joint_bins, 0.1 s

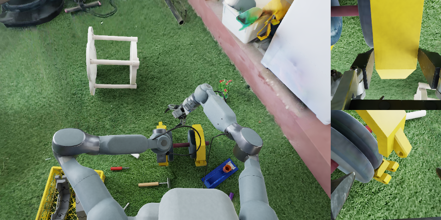R joints 3 82 -47 34 10 32 -72, 566 63 264, -20 60 -78, 72 63 30, 100. L joints -23 -50 81 -116 35 2 70, 425 103 307, 32 1 -95, -9 100 -1, 50. Camera 63 58 1472, 43 2 -90, 3 -100 -1

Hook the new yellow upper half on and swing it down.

128 129 128 127 128 128 128 254 128 127 128 128 128 128 128 23
